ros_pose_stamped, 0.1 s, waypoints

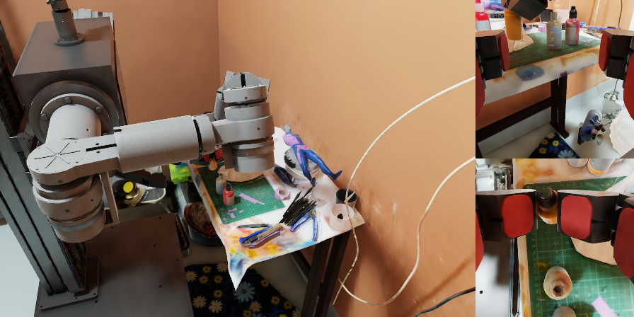R 339 104 78, 0 47 -88, 100 -1 0, 2. L 185 111 61, 85 -52 -9, -53 -85 -4, 106. Camera 139 -895 884, 22 75 -62, 96 -27 0
right_pose: {position: {x: 0.3395, y: 0.1035, z: 0.0784}, orientation: {x: -0.688, y: -0.683, z: -0.173, w: 0.173}}
right_gripper: {position: 0.0022}
left_pose: {position: {x: 0.1847, y: 0.1109, z: 0.0609}, orientation: {x: 0.705, y: -0.215, z: 0.654, w: 0.171}}
left_gripper: {position: 0.1060}

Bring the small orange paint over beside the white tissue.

right_pose: {position: {x: 0.3367, y: 0.1010, z: 0.0662}, orientation: {x: -0.686, y: -0.686, z: -0.170, w: 0.176}}
right_gripper: {position: 0.0000}
left_pose: {position: {x: 0.1879, y: 0.1134, z: 0.0596}, orientation: {x: 0.704, y: -0.216, z: 0.656, w: 0.164}}
